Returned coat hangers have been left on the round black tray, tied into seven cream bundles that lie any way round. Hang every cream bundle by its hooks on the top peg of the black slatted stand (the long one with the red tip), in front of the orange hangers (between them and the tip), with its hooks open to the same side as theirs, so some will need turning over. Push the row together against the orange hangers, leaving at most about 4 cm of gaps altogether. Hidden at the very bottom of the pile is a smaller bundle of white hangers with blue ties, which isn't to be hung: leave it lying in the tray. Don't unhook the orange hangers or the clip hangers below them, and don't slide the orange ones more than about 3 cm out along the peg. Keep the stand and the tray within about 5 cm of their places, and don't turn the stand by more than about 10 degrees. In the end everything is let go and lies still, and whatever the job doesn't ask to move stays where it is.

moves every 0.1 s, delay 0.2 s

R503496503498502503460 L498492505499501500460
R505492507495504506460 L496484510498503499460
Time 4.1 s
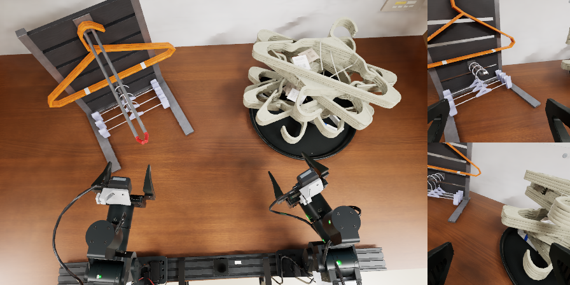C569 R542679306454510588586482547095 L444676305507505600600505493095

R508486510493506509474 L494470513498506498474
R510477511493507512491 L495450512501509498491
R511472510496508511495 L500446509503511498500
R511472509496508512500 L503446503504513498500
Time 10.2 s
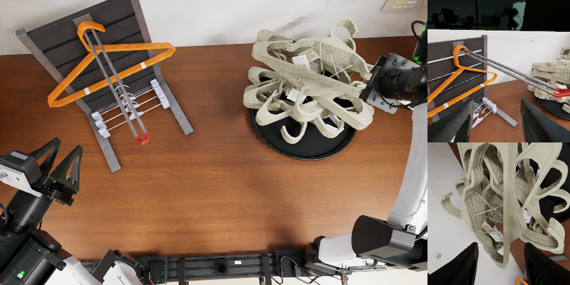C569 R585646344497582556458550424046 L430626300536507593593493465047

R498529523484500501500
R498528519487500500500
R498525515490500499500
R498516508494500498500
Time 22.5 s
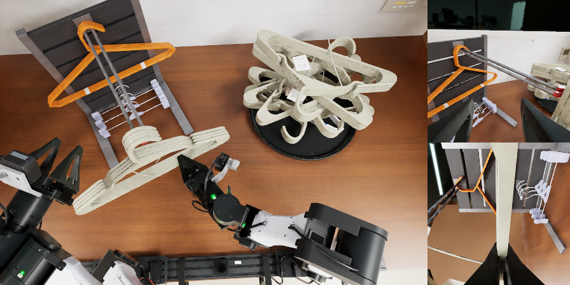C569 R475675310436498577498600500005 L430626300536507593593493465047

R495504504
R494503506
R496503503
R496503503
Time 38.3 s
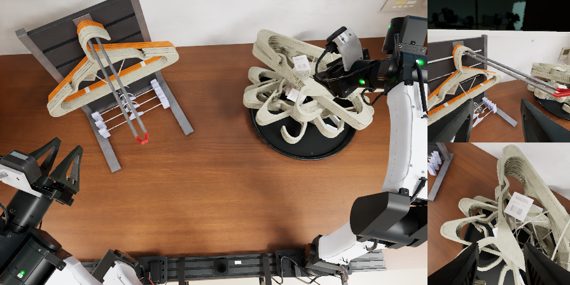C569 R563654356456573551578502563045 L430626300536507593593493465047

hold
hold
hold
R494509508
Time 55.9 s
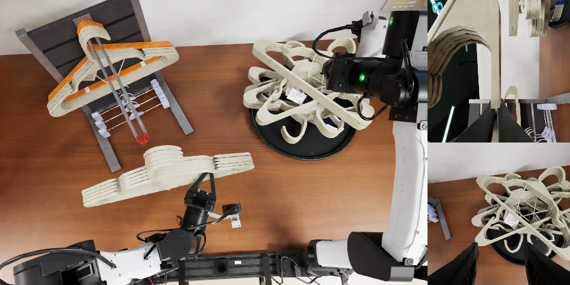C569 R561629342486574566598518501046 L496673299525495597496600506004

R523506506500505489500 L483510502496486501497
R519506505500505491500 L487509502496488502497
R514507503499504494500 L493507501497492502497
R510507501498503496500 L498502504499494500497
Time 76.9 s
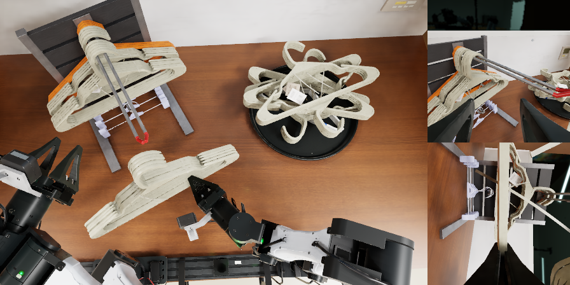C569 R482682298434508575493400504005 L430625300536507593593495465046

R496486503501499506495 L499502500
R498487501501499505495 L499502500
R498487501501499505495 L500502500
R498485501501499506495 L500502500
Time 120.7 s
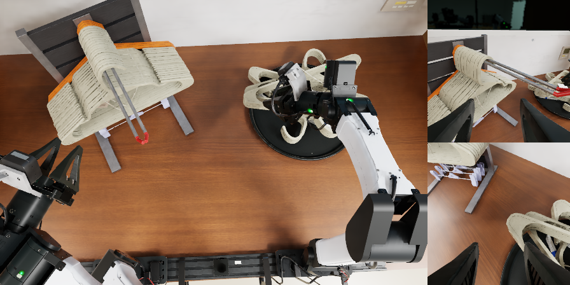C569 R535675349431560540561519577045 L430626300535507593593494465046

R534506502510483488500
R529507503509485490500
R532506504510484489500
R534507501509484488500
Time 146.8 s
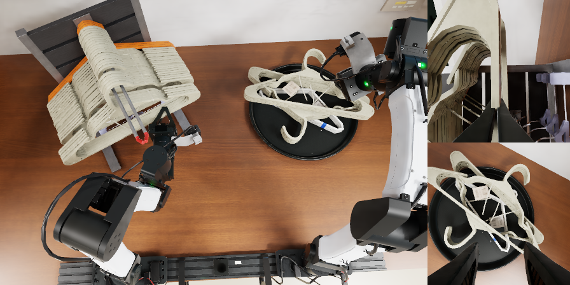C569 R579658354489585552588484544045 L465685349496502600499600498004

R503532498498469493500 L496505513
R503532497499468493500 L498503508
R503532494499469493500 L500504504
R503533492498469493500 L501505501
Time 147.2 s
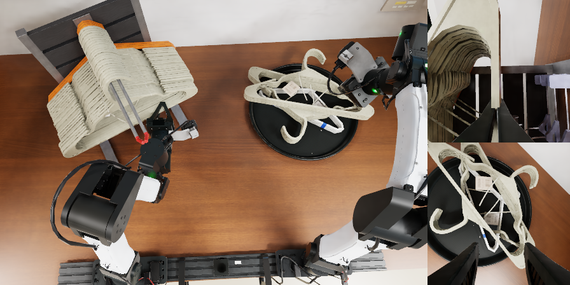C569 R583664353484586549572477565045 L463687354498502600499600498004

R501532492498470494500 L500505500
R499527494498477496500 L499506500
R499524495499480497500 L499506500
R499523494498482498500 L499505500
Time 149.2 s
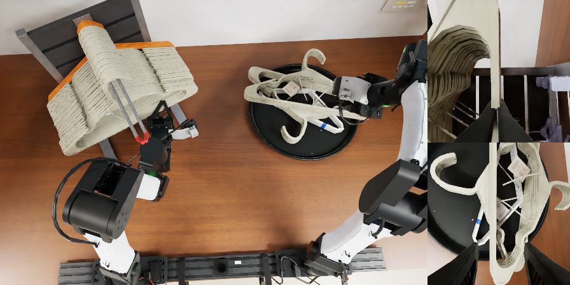C569 R587679350473589536520469593045 L463687355498501600499600499004

L500503499
L500503499
L500502500
L500502499
L500502499
L500502499
L500502500
L500502500
L500502500
L500502500
L500502500
hold
R499506504496500501500 L500500500499500500540
R498514507492500501500 L500498500500500500540
R498524514487500502500 L500490500502500499526
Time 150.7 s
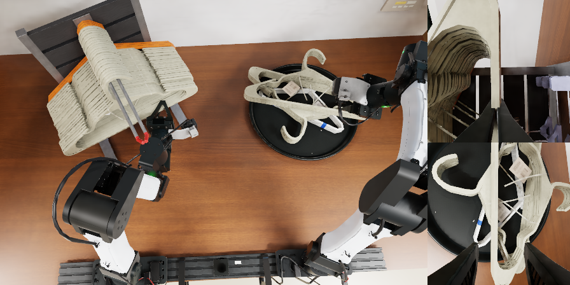C569 R587680349472589535520469593045 L463688355498503600498600497012

R498531519484500501500 L500482500505500499500
R495535521483500500500 L500481500505500498500
R494535520484501500500 L500479500506500498500
R496523515490501499500 L500479500506500498500
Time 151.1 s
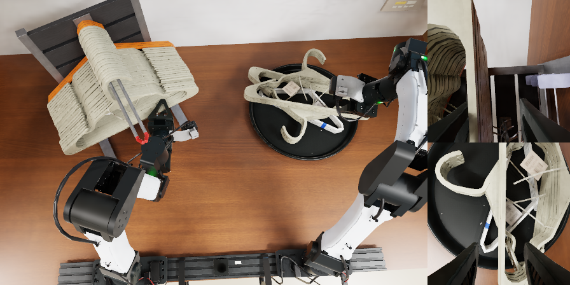C569 R587688352468593521520485597045 L463691355498507600497600493046

R496520512492501498500 L500478500506500498500
R495517509493501498500 L500478500506500498500
R495515508495501498500 L500477500507500498500
R494517506496501499500 L500479500506500498500
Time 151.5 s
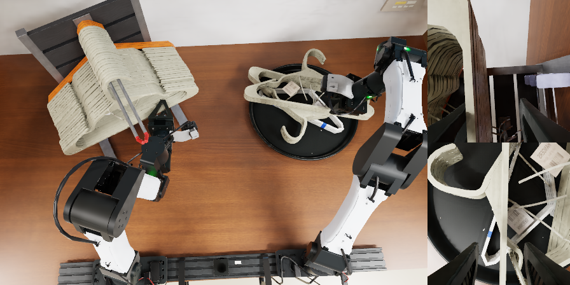C569 R585696355467594509520498598045 L463691355498508600496600492046

R494515506497501499500 L500483500505500498500
R493516505 L500490500503500499500
R494516504 L500495500
R494516502497500499500 L500498501
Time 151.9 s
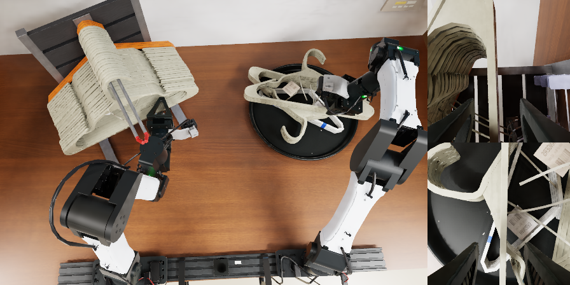C569 R584700356467594505520501598045 L463687355498503600498600497046

R494516502
R493518501
R493518501497500499500
R493517501497501499500
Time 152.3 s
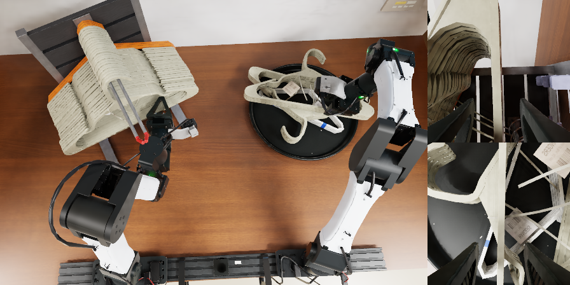C569 R583702357467594506520501598045 L463686355498503600498600497046

R494514501
R495511501
R496508501
R497506502498500499488
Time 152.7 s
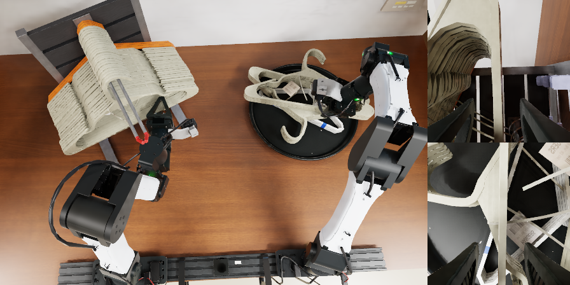C569 R582706357467594505520502598045 L463686355498503600498600497046

R497507502498500499488
R497507502499500499494
R497505502
R498503501
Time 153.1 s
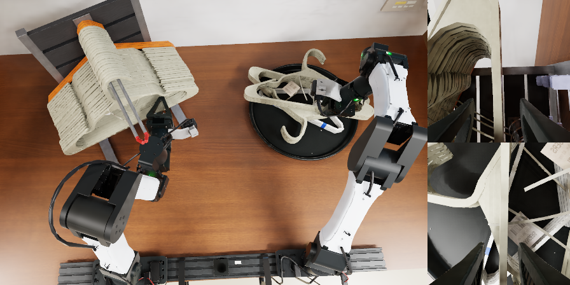C569 R582706357467594504520503598034 L463686355498503600498600497046

R500503500
R501503500499500499466
R501501500500500499466
R500499500500500500491
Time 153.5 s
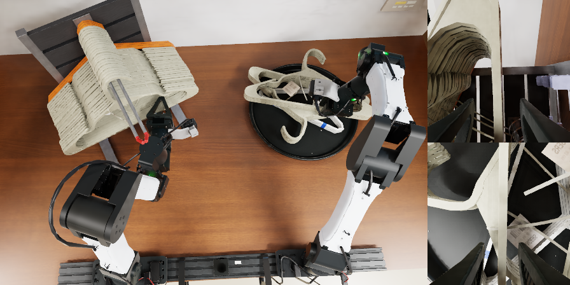C569 R581707357467595503521504598022 L463686355498503600498600497046

R500499500500500500495
R500499500500500500495
R500499501500500500495
hold
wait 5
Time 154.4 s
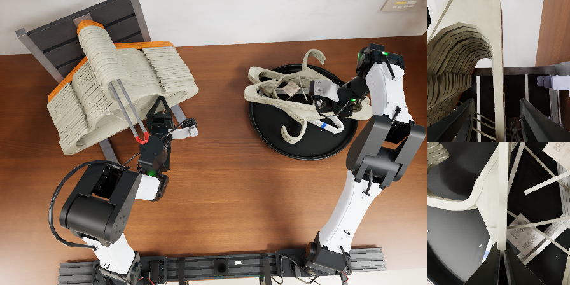C569 R581708357468595503521504598006 L463686355498502600498600498046

hold
hold
hold
R500487500 L502500488
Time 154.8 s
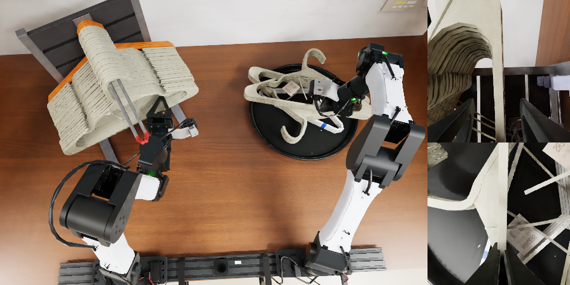C569 R581708357468595504521503598006 L463686355498502600498600498046

R500476500 L503500477
R500465501502499499495 L504502466499500499500
R499459505505499500495 L505508460497500499500
R492460505509497498495 L502509464495502494500
R485464505512495496495 L497507469493503489500
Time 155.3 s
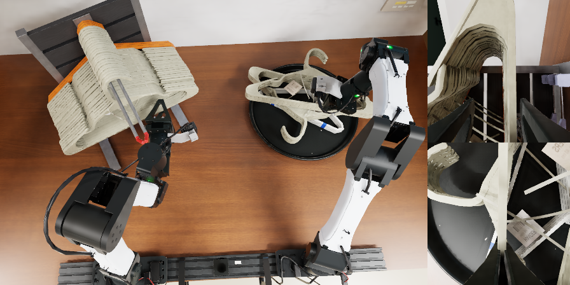C569 R582701356469595500521507598005 L464683349499499600499600501046

R472467501515492493495 L491501474492505484500
R462462498519490491495 L488497476492506480500
R469464495516493493495 L491500483494506483500
R469470490515493494495 L491500484495507482500
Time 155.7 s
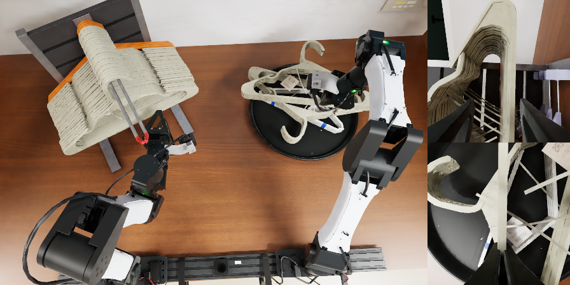C569 R577697358475597506515498599005 L462681341502504600508600496046

R469480488516493494495 L489505484492508482500
R471484486513494495495 L489504483492507483500
R466483482514492496495 L491498483494508481500
R466484482517491497495 L491500482493509480500
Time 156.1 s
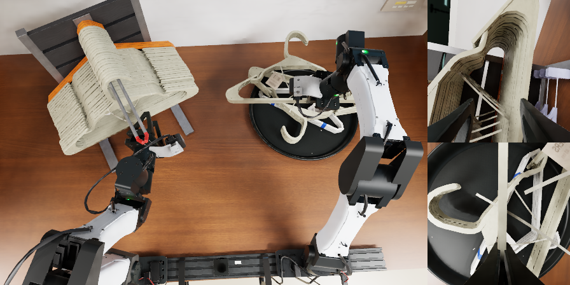C569 R566693356482597518505482598005 L456675337506506600525597493046

R471486481515492497495 L492502483493508482500
R469487478515492498495 L494501483493508481500
R468491478516491499495 L493502483493509481500
R470492476515492499495 L493499485494508481500
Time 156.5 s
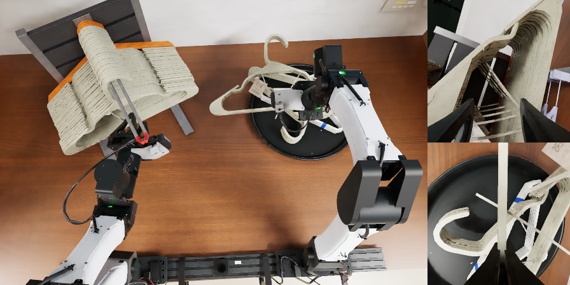C569 R555693352484594530494469595005 L450669333510507599540591490046

R469492476515492501495 L495496485494508481500
R468493477516492501495 L496494486493508480500
R467494476516492502495 L495487487495508481500
R466495475515492503495 L496480488496508481500
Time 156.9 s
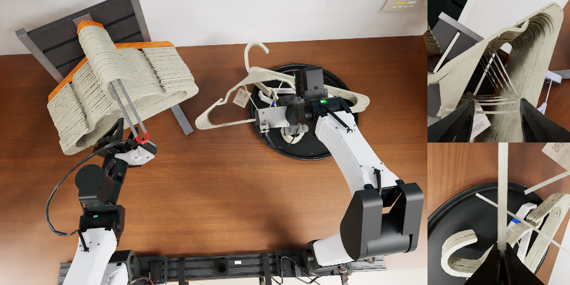C569 R543694346482589542483455588005 L444667328515510598555582483046

R467496476515493504495 L497481488496508481500
R466496476515493504495 L497480487496508480500
R479494483511496504495 L500488491496507485500
R479493483511496504495 L502488490496506485500
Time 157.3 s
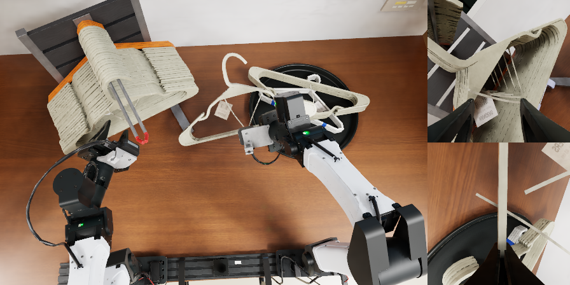C569 R531696338475581552475442578005 L439661324519510598568571479046

R475493484513496505495 L500487489494506484500
R467494478514493506495 L496481487495505483500
R478494483510496505495 L499484491497505486500
R480494483510496505495 L502486489496506486500
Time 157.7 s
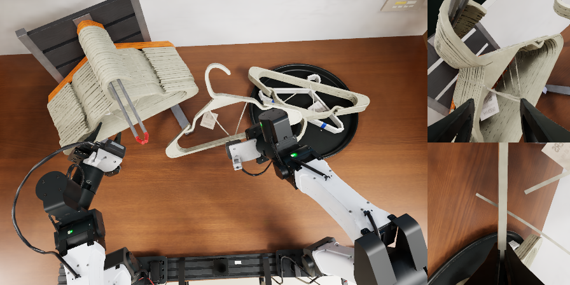C569 R521698333469574559471433569005 L436656321523511597576560475046

R475492484512496506495 L501487487493505484500
R468492479513493507495 L499481485494505483500
R479493484509496506495 L502483490497505487500
R480493484509496505495 L503485489496505486500
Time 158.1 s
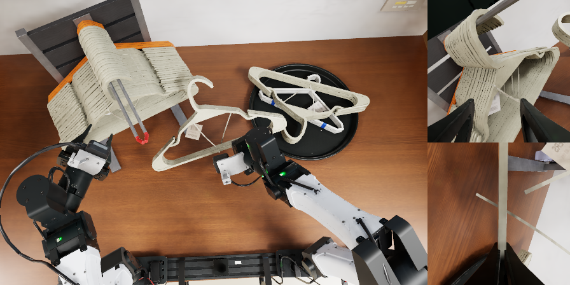C569 R512699328462568562469427561005 L434651317525511596582549473046

R476492484511496506495 L502487487494505484500
R469494480512494506495 L500481485494504482500
R480499484507496504495 L503485489496504486500
R484503483507497503495 L503485488495505486500
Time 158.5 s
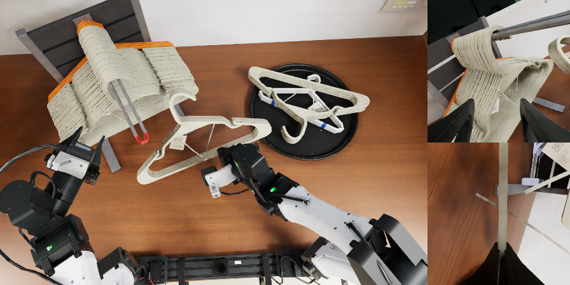C569 R500698321451558565468418548005 L432644313527511596588536471046

R480500482509497504495 L502485486494504484500
R473499477510495505495 L500480485495504483500
R484500483507497503495 L502486489496505486500
R487500483508497503495 L503486489496505485500
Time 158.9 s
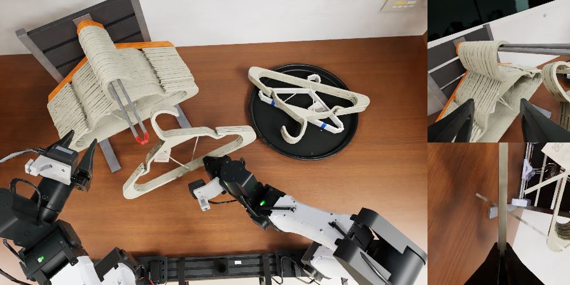C569 R490699314443550566467413538005 L431637308529510595592524470046

R484496479511497505495 L502486488495505483500
R480496474513495505495 L501484487495504482500
R485493470516494505495 L501483487495505482500
R492488469519495505495 L501483487495505482500
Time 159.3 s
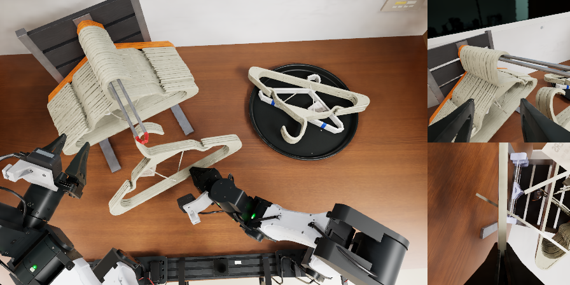C569 R480699307436541565470409528005 L430631304531508595594512469046

R501476474518498508495 L501489492496505486500
R509467480516501510495 L502496497498505491500
R513470491511503509495 L502501500498504494500
R514465495507504511495 L499503501498503494500
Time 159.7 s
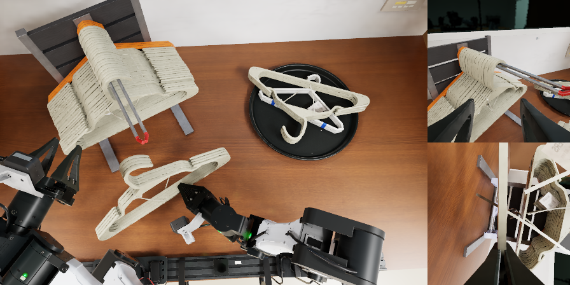C569 R474695295426523564478403509005 L430625300533507594594499467046

R514458497505504513495 L498503501498502495500
R512452497505503516495 L498503501498502495500
R510462498503503514495 L498503501498501496500
R508471502501502511495
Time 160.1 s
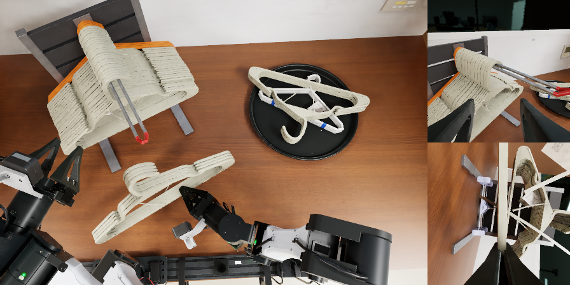C569 R476688293426513566485401503005 L430625300535507593594496465046

R505475505500502510495
R504474506500502510495
R501476508500502509495
R499476509501501508495
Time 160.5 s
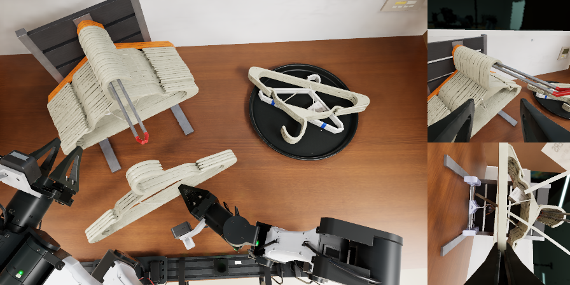C569 R476683293426508567491400502005 L430626300536507593593494464046

R497475511501501509495
R497477511501501508495
R495480510501500507495
R495484510501500505495
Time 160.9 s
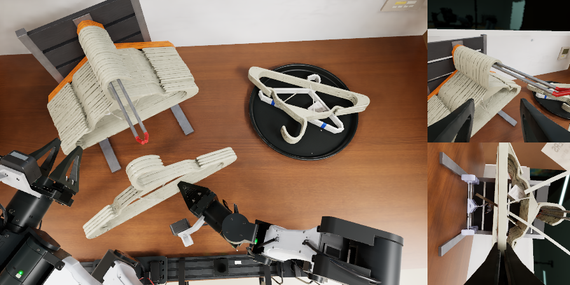C569 R476681295427507568493400503005 L430626300536507593593493464046

R497485508501500505495
R499484505501500506495
R500484504501500506495
R500484504501500506495
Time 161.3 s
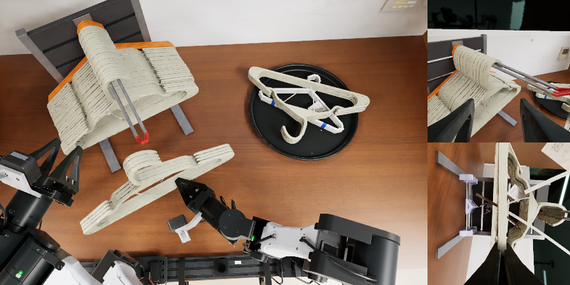C569 R474681296427507568493400503005 L430626300536507593593493464046

R500483504501501506495
R500483504501501506495
R501484504501501506495
R502487503501500505495
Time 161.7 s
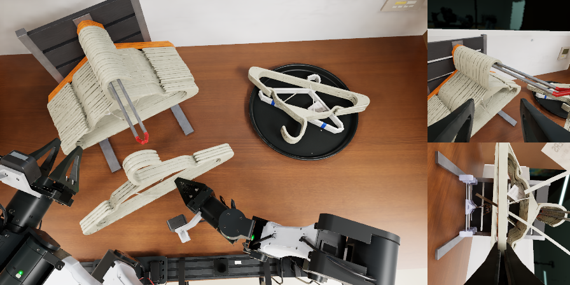C569 R474681297426507567494400503005 L430626300536507593593493464046

R501489501501500504495
R500491499
R500494499
R500496499
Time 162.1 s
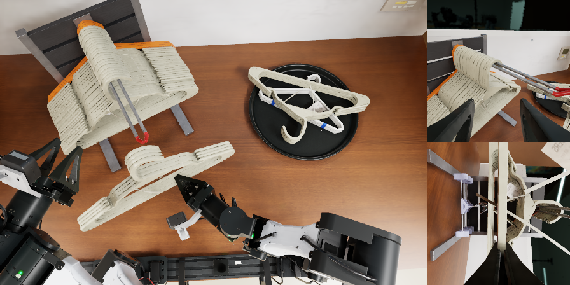C569 R474679298427505568497400503005 L430626300536507593593493464046

hold
hold
hold
hold
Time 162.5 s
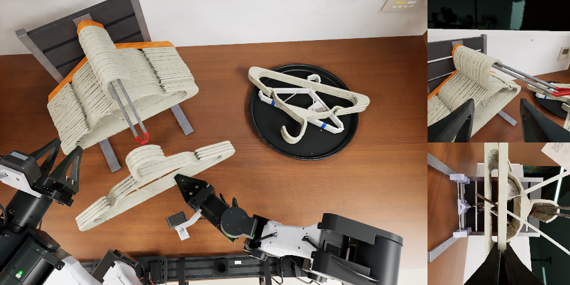C569 R474677298427503568498400503005 L430626300536507593593493464046

R499500503
R499500506499499501495
R498500508
R498502509499498501495
R496504508
R495507508
R494511507498498498495
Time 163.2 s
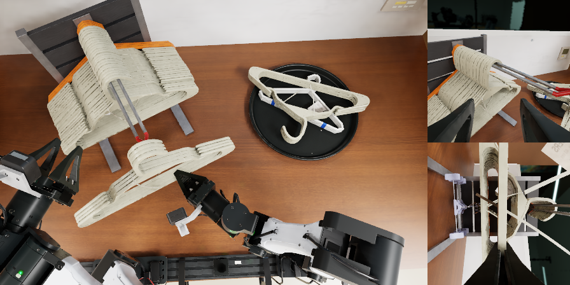C569 R474675300426501567501400502005 L430626300536507593593493464046

R494511508498498498495
R493510508498499498495
R493510509
R493511509499500497495
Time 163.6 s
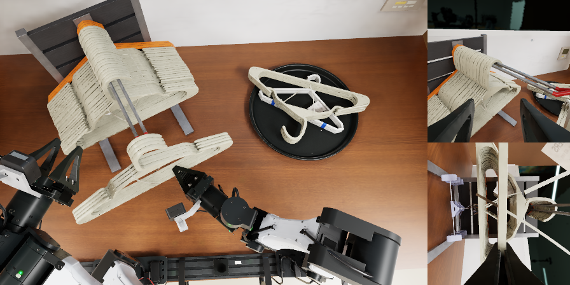C569 R473675303425500566503400503005 L430626300536507593593493464046

R494512509499500497495
R495512509499500497495
R495512509499500497495
R494511509499500497495
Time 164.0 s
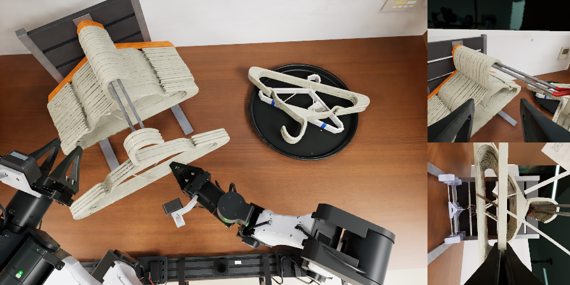C569 R471674305425500566503400503005 L430626300536507593593493464046

R495511507499500497495
R496511507499500497495
R496512508498500497495
R495513509498500496495
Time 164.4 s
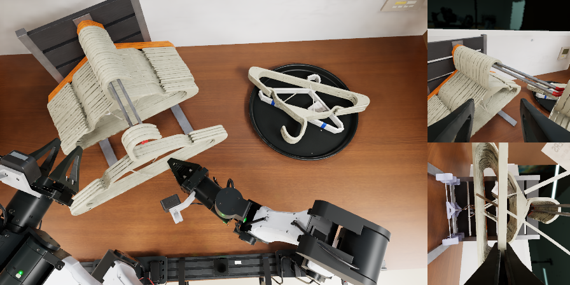C569 R470674307425499566503400503005 L430626300536507593593493464046

R494513509498500496495
R494515509498500496495
R494516510498500496495
R496516507498500496495
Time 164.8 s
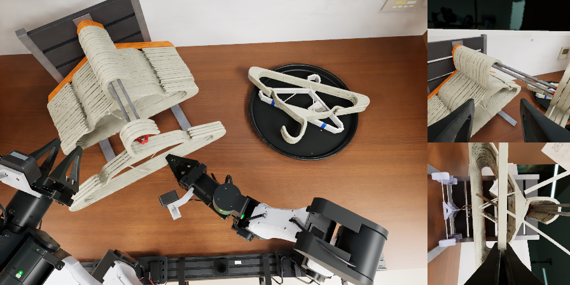C569 R469673309425498566504400502005 L430626300536507593593493464046

R497515505498500496495
R498515502498500496495
R498515503498500496495
R499515503498500496495
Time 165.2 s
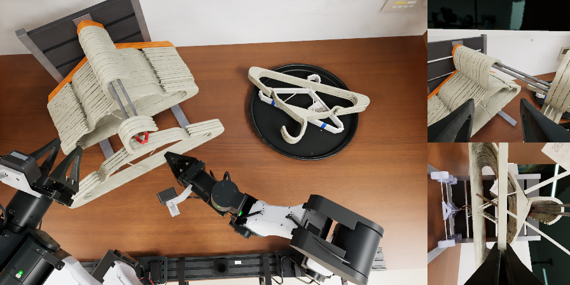C569 R468673311425499566504400502005 L430626300536507593593493464046

R499515503498500496495
R499513502498500497495
R499508501
R500504500
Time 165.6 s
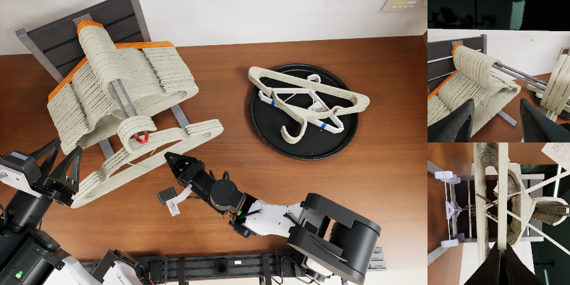C569 R468676311425501566502400503005 L430626300536507593593493464046

hold
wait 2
R495501511
R489502522
R484507532
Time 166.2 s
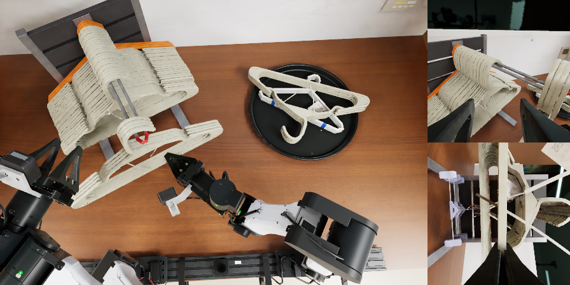C569 R467677311425502566501400504005 L430626300536507593593493464046

R482510534
R485511527
R485510526
R483509527
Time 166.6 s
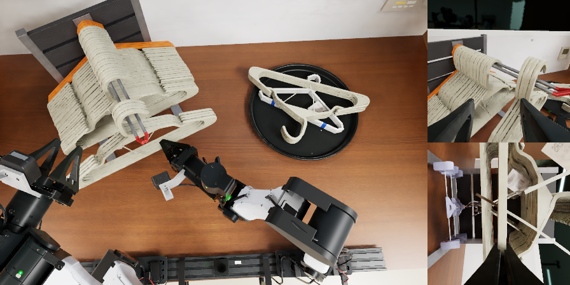C569 R463680323426503567500400505005 L430626300536507593593493464046

R485507525
R488508521
R489507517
R490507514
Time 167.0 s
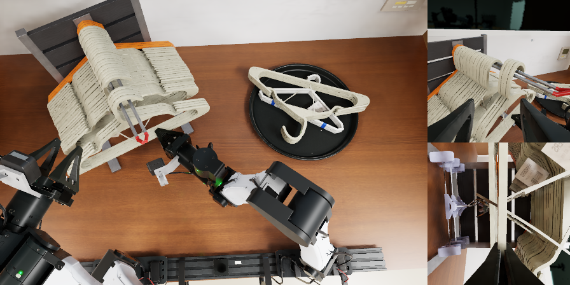C569 R459685332426504567500400505005 L430626300536507593593493464046

R492506512
R494505510
R495503508
R496504507
